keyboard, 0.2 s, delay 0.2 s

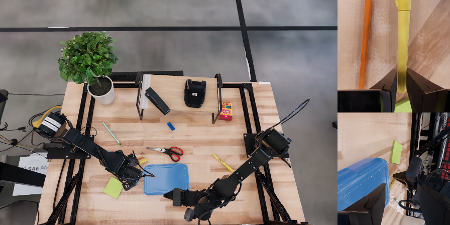R 10 914 47, -88 46 9, -46 -89 -1, 32. L -200 1022 158, -1 100 1, 54 1 -84, 8. Camera 1051, 1 91 42, 100 -1 0

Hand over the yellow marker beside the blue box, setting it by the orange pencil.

L> f3 x8
